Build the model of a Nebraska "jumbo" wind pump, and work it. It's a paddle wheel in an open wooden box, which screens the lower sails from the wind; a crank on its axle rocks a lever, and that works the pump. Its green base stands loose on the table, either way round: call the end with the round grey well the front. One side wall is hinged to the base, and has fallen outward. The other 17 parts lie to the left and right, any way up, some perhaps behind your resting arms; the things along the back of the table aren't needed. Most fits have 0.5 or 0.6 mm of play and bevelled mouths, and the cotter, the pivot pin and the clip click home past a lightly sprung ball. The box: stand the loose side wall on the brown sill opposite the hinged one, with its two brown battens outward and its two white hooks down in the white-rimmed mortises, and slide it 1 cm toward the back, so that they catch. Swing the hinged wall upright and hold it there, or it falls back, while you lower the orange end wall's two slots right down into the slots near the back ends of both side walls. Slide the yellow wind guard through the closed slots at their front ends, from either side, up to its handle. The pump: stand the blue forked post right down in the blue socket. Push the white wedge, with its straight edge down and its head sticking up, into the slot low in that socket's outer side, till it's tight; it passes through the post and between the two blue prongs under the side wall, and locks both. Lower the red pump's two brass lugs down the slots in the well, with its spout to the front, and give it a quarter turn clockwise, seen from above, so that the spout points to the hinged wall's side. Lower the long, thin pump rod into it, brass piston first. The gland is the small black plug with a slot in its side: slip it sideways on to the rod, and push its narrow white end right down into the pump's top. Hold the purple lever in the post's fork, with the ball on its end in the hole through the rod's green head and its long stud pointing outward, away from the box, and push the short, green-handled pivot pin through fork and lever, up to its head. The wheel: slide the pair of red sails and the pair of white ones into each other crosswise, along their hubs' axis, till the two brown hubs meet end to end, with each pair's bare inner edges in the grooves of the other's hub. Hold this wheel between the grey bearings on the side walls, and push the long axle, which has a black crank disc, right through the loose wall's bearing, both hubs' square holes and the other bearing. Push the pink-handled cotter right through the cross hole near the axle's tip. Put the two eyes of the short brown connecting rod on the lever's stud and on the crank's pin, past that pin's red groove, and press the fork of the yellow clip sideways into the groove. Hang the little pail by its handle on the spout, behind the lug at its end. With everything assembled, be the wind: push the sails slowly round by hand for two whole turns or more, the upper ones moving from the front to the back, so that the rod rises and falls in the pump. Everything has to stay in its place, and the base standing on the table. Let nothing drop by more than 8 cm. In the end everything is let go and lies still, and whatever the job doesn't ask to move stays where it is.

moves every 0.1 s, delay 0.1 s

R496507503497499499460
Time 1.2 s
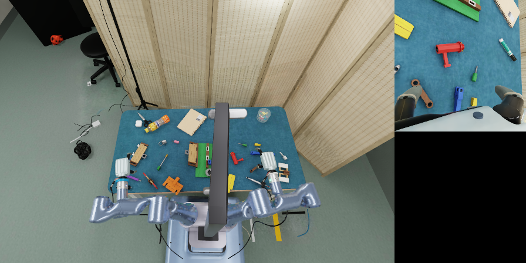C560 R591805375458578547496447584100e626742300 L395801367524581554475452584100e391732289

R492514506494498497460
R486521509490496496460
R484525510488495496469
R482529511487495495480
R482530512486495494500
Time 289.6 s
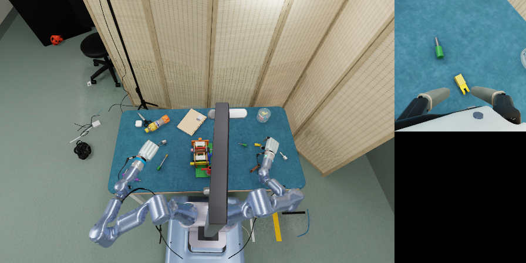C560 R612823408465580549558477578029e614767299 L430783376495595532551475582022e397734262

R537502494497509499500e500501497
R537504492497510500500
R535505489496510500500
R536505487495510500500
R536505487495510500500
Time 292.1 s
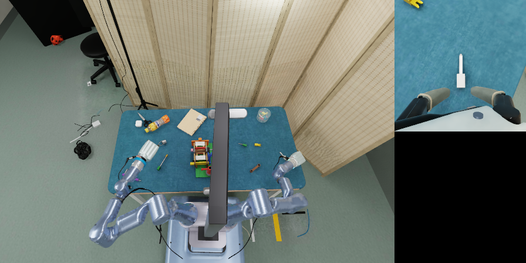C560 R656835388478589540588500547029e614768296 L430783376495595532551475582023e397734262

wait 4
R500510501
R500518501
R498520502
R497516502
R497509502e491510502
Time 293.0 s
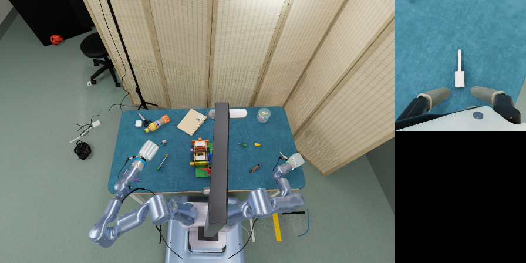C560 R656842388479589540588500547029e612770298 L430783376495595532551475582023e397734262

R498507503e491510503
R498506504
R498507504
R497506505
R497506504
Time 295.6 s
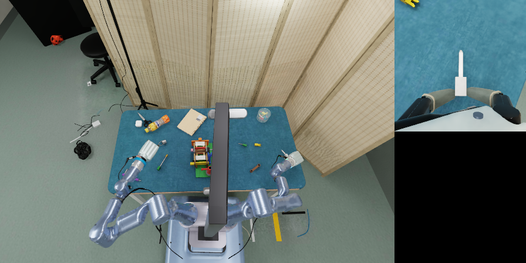C560 R655839390479589540589500546014e610772298 L430783376495595532551475582023e397734262

hold
R488500500501496500490
R476501500501493500490
R466503499500491500490
R464503498499490500490
R470503497499491501490
R470503497500492501490e492508486
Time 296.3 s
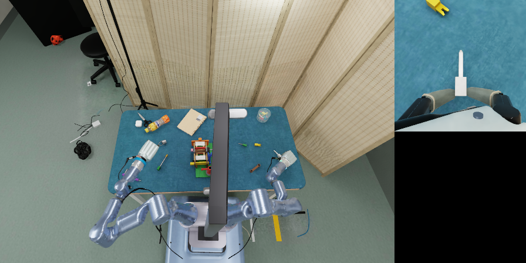C560 R640839389473589537581500559014e609774292 L430783376495595532551475582023e397734262

R466502498500491500490e491509486
R463502499501491501490
R465502498500490501490
R464503497499490501490
R464502499500490500490
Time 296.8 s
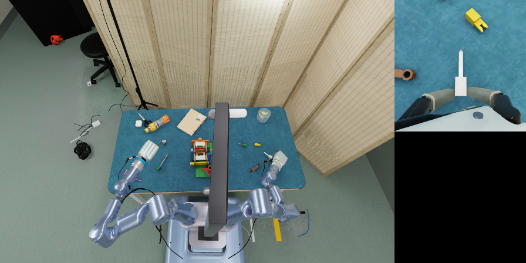C560 R624840388467588533571501570014e606777286 L430783376495595532551475582023e397734262

R464503499500490500490
R463503498500490500490
R464503498500490501490
R463503498500490501490
R464502498500490500490
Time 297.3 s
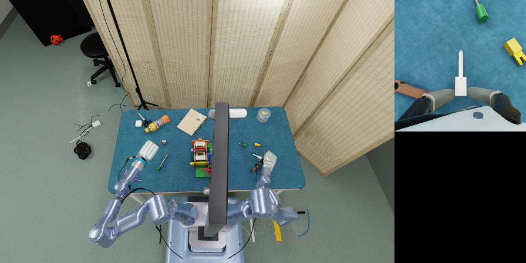C560 R606841387461588527558501581014e605778283 L430783376495595532551475582023e397734262

R463502499500490501490e501499501
R464502499500490501490e503498503
R464502498500490500490
R464502499500490500490
R463502499500490500490
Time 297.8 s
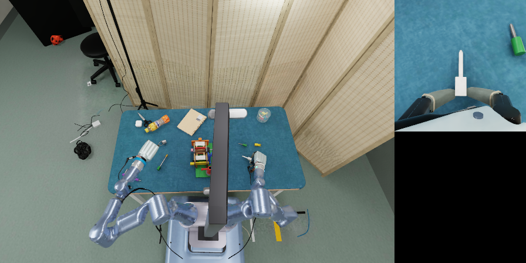C560 R588842386456588520544501590014e604778283 L430783376495595532551475582023e397734262

R462502499500489500490
R462502499500489501490e501500509
R463502499500490501490e502500511
R464501499500490500490
R464501499500490500490
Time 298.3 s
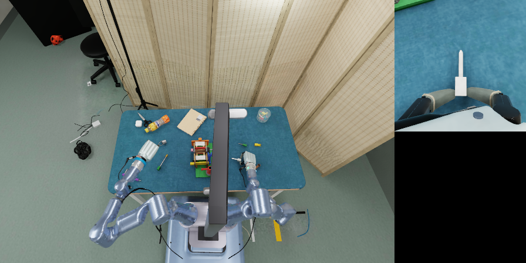C560 R570843385452587512527502596014e603779285 L430783376495595532551475582023e397734262

R463502499500490500490
R462502499500489500490
R463502499500489500490
R467502499500491500490
R471502499500492501490e500499517
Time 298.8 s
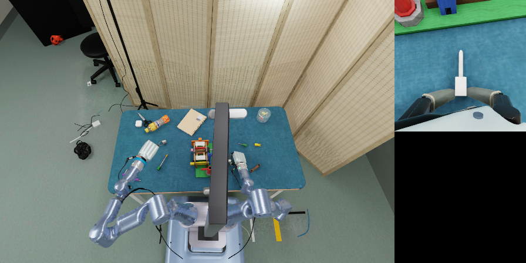C560 R552843384451587503510502599014e602780291 L430783376495595532551475582023e397734262

R476502499500494501490e502497517
R484502500500494498490
R490502500500496499490
R492501500
R492502499500498499490
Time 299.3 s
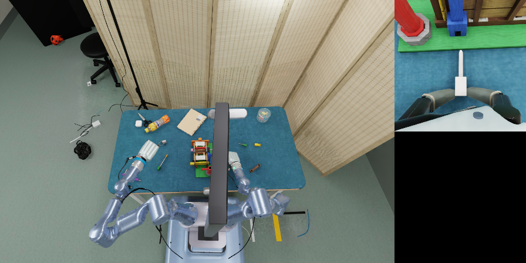C560 R542844384450586499501502600014e601780297 L430783376495595532551475582023e397734262

R491501499500497499490
R493501500e503496511
R493501500500498500490e503495512
R495502500500497499490
R496502500
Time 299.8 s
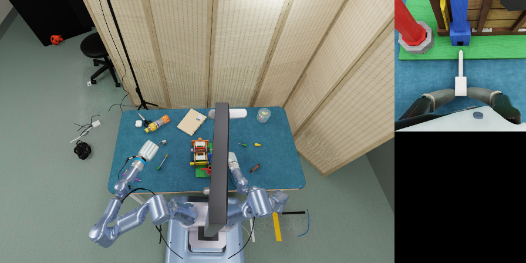C560 R538844384449586497497502600014e601780300 L430783376495595532551475582023e397734262

R498501500
hold
hold
hold
R497501499499500499490
R494501499497500498490
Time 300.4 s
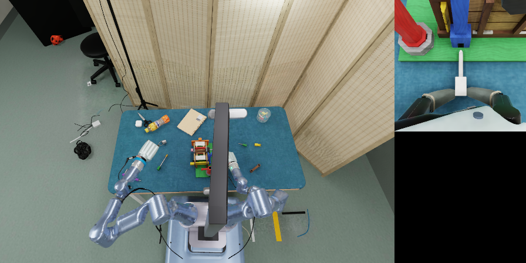C560 R537844384450587497496502600014e601780301 L430783376495595532551475582023e397734262

R491499500
R491498500
R493500500
R493500500e499498509
R492500500e499497511
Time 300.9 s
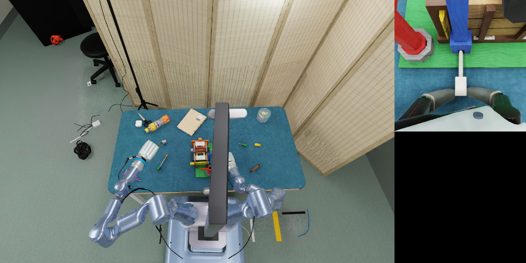C560 R534844383451587495497504600014e599780304 L430783376495595532551475582023e397734262

R493500500
R496500500
hold
hold
hold
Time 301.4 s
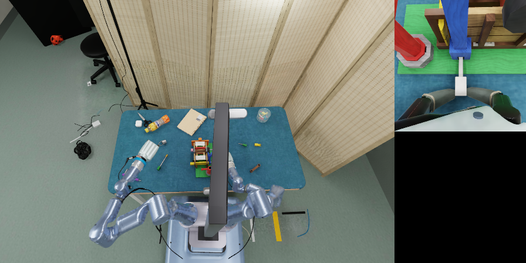C560 R532844383451587495496504600014e598780307 L430783376495595532551475582023e397734262

R497501499
R494501499501500501490
R492501500
R492501500e496499508
R492500500e497498511
R493500500
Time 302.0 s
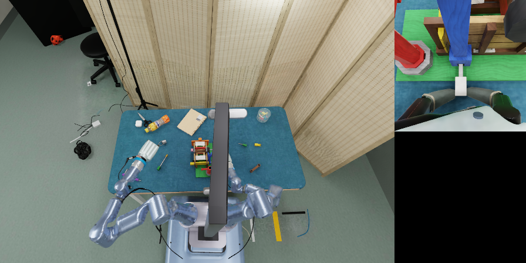C560 R528844383450586495497503600014e597780308 L430783376495595532551475582023e397734262

R493500500
R492500499
R494500500
R494500500e498496512
R493500500e497495515
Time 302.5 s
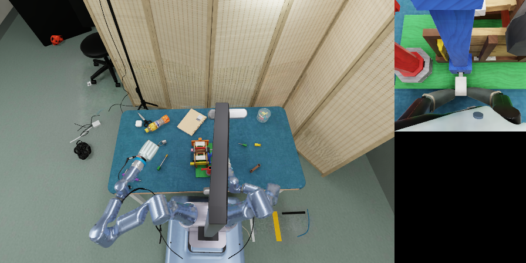C560 R525845383450586495497504600014e595781310 L430783376495595532551475582023e397734262

R495500500
R498500500
hold
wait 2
R499500500500501500516
R499500500500500500516
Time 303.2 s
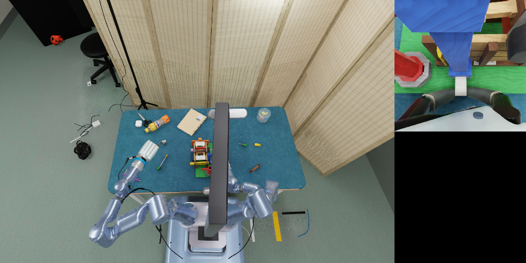C560 R524845383450587496497503600014e594780313 L430783376495595532551475582023e397734262

R499500500500500500512
R500500500500500500505
hold
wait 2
R504495500
R508489500
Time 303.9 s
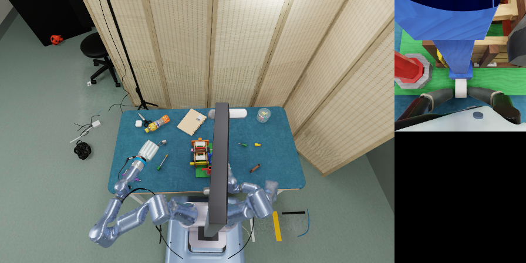C560 R523844383450587495496503600020e595779314 L430783376495595532551475582023e397734262

R512482502
R516478503
R511485502
R505494501
R501499500
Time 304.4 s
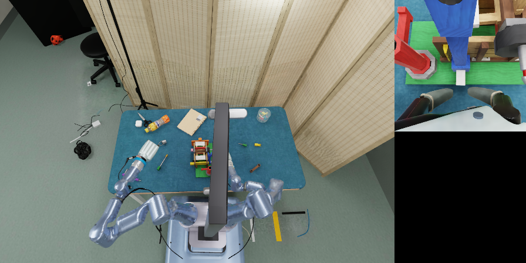C560 R528837383450587495496503600020e600775314 L430783376495595532551475582023e397734262

hold
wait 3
R513492505504499496500 L496494505500497498500
R525484509507497493500 L492489509499493496500
R524486509506498493500 L493490509500494498500
R522485507506497493500 L493490510500494497500
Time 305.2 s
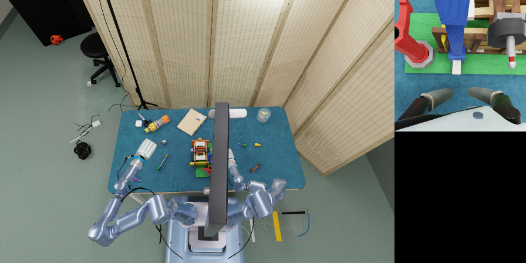C560 R534833386455590500495498600020e603773314 L428780378496595531545473585023e397733263

R523481507508496493500 L491489512499491495500
R528479509509496492500 L488488514499490495500
R527479506508496492500 L489491513499490495500
R527476506508495491500 L489494513499489494500
R526476505507495491500 L489495513499489494500
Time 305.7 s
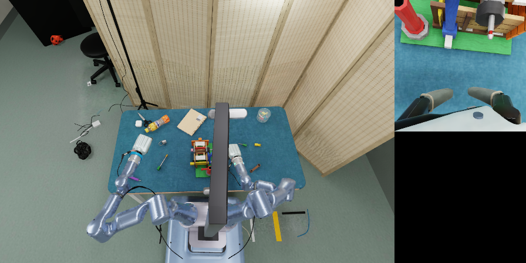C560 R546823390467594510487485598020e611765311 L423776384500595530527471592023e395730267

R526476504507495492500e518481485 L490498511498490494500
R526474504508495492500e518480482 L491501511498490494500
R526474503507495492500 L491503510498489494500
R525474501507494492500 L492506509498489493500
R525473499507493491500 L494508508498489493500
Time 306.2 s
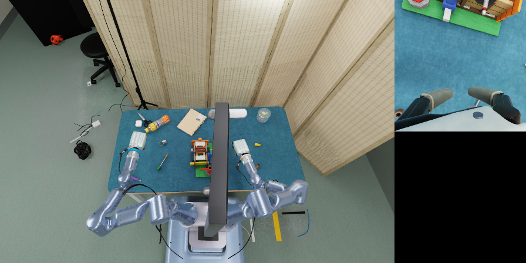C560 R558810392479596520476475594020e620754305 L417776389505596528506472596023e393730273

R525474498506493491500 L494509508498490493500
R525474496505493491500 L496511507497490493500
R526475493505493490500 L495514506497489493500e498508517
R525475492505493490500e507474470 L496514506497489493500
R525476489504493491500 L497515504497489495500
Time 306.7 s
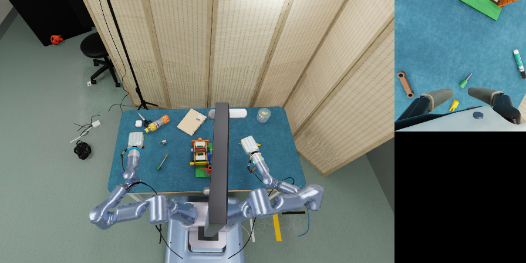C560 R571797391490595528461470587020e627738295 L414782392512596525484477596023e392735280

R525477486503493491500 L498517503497489494500
R526479484502494489500 L500518502497489493500
R524479481501495490500 L501521501497488493500
R523479478501495490500 L501524500496486493500
R518486484501496491500 L502519500497490494500
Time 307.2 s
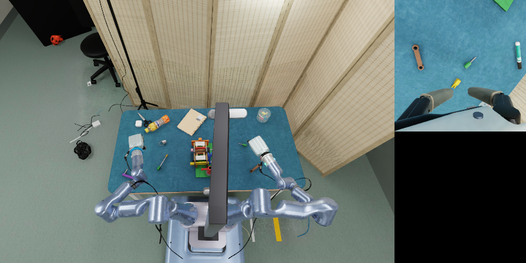C560 R582785383498595532449472581020e627726279 L412791393518596523462485591023e393744288

R510495493501498494500 L504521498496489495500
R503499498 L505527494495485494500
L510532490494483494500
L512532487494482494500e519528530
L514532484495483496500e522527528
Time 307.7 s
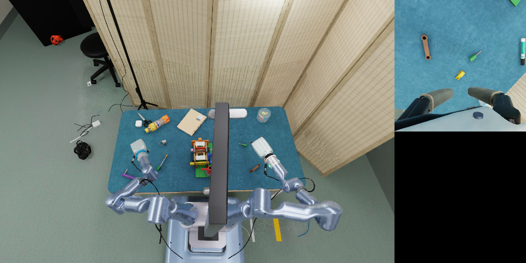C560 R585783380503594533445474579020e626720275 L414803390522595521439497579023e399756299

L513530482495485499500
L511522486496489499500
L511522485497490499500
L511525482497489501500
L514530478496488501500
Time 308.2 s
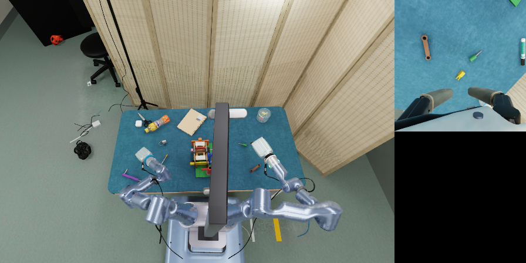C560 R585783380503594533445474579020e626720275 L419816382519596520422503562023e409768308

L513527481497490502500
L510524483498492502500
L507520487499494502500
L506517489499495502500
L504511493499497502500
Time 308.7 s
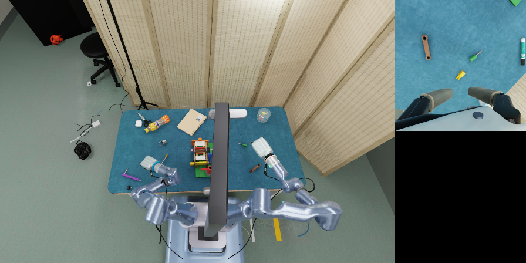C560 R585783380503594533445474579020e626720275 L424829373513597519412502548023e420777310

L504509494
L502508495500498501500
L502508495
L501507495500498501500
L501507496
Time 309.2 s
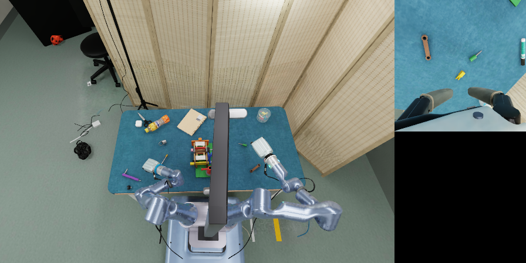C560 R585783380503594533445474579020e626720275 L425832371511598519411501546023e423780310

L501507495499498501500e504501504
L501507495e504500505
L502504498
L500501499
hold
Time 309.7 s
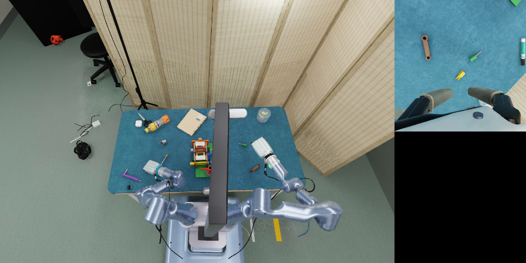C560 R585783380503594533445474579020e626720275 L425835370510598519410500544023e425781310

hold
L501510500
L501518500500499501500
L501520500
L501516500
L501509500
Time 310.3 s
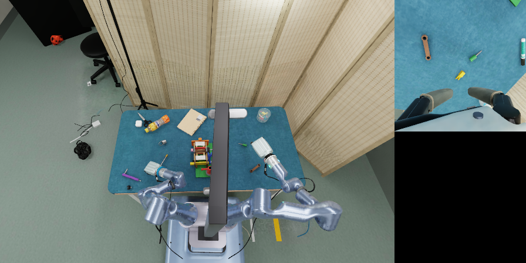C560 R585783380503594533445474579020e626720275 L426841370509598519410500543023e426782310

L501508500e499496507
L501508502e498495509
L499507503
L500506503
L501507502
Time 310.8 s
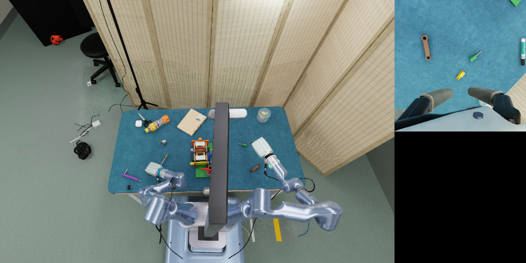C560 R585783380503594533445474579021e626720275 L425845370508598519410499543023e427781312

L502508502
L502506501e499496508
L502503501500500499474e498495508
L499499501500501501474
L498499501500500501491
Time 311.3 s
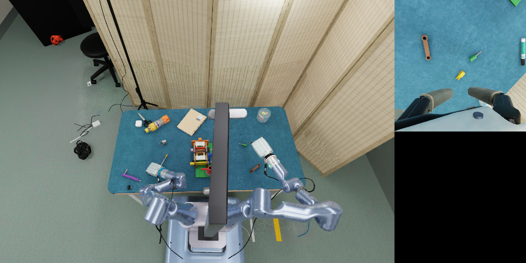C560 R585783380503594533445474579021e626720275 L427848371509598519410500543013e427780314

L499499501500500500491
L499499501500500500491
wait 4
L500494500
L500488500
L499479501
L499473501
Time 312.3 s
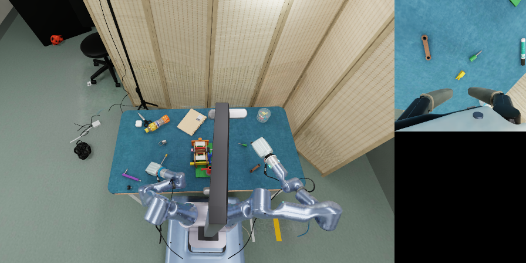C560 R585783380503594533445474579021e626720275 L426844370509598518410500544013e426780314

L500482501
L500494501
Le499497504
Le499497504
hold
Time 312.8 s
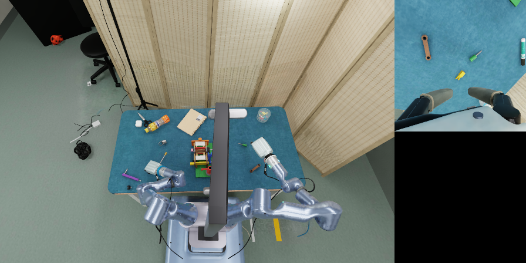C560 R585783380503594533445474579021e626720275 L426839371509598519410500543013e424778316

hold
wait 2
R494503500499499504505 L502493507502503503490
R489506499498498508505 L504486513504505506490
R484508498497496511505 L507478521507508509490
R481509498497495513500 L508475524508509510490
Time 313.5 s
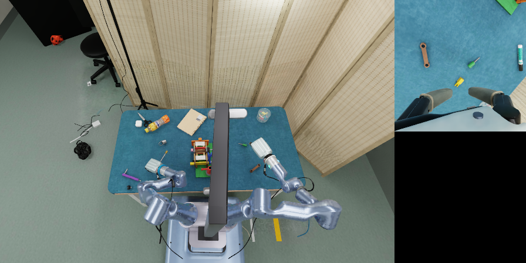C560 R582784380494595530446472579022e627720277 L427835374505597522412493548013e425777319

R487506499498496508500 L507483517505507507490
R487506499498497508500 L507482516505507507490
R483506498498496513500 L509477520506508509490
R485506498498496511500 L508479519506507508490
R486505498498496510500 L510479518506508508490
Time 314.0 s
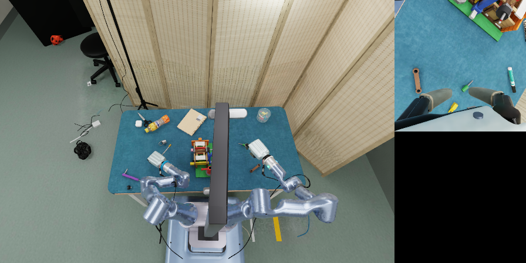C560 R574788378471593523448465578023e628722284 L432824385494594533423475558013e429774325

R483505497497496513500 L511475520507509510490
R486505498498497510500 L511478518507508509490
R485504498498496511500 L511478517507507509490e506500503
R483504497497496514500 L513476519507508510490e506500503
R486504498498496511500 L514480516506508507490
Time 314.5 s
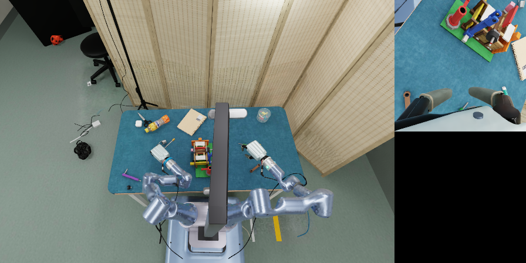C560 R567790377452586516452459577023e628727289 L436814393484589543436457564013e431772329

R486503498498496511500 L516480515505508507490
R485502497497496513500 L517476517507509509490
R487503497498497511500 L515478515507508508490e503500501
R488502497498496511500 L514479514506508509490e501502499
R486501497497496514500 L518478515507509509490
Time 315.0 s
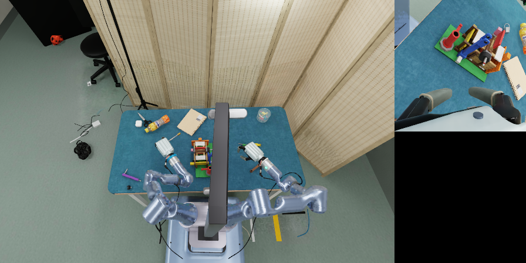C560 R561791375434575508456453577023e628734294 L443803401478581554453442567013e433771332

R488502498498497511500 L516481512506507507490
R488501497498496511500 L517479512506508508490
R487500497497496514500 L520476513507509510490e501498502
R489501498498497511500e495520506 L517480512506508508490e499501498
R490501497498496512500 L518482510506508507490
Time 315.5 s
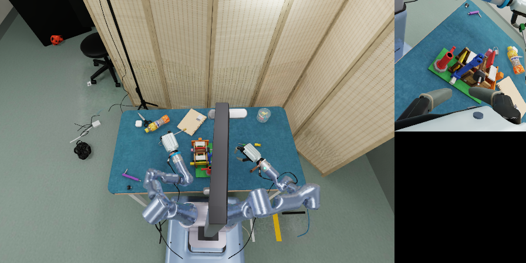C560 R555792373419558499463449577023e626742298 L452792407475571566472429565013e434769333

R490499497497496514500 L520480510506508510490
R491500498498497510500 L519481509506507508490
R491500498498496511500 L520481508506508508490e499498501
R491499498497496515500 L523479509507510511490e498497501
R491501498498497511500 L518484507506508508490
